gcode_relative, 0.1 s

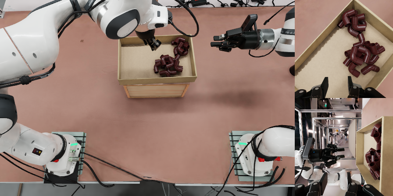R 424 -249 387, 1 100 -3, -2 -3 -100, 40. L 418 35 374, 13 -14 -98, -72 -69 0, 41. Camera -55 34 1047, 32 2 -95, -1 -100 -2

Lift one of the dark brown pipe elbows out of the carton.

T1 G91 G1 X0.0 Y0.0 Z0.0 A0.0 B0.0 C0.0 S40.7
T2 G91 G1 X0.0 Y0.0 Z0.0 A0.0 B0.0 C0.0 S41.0
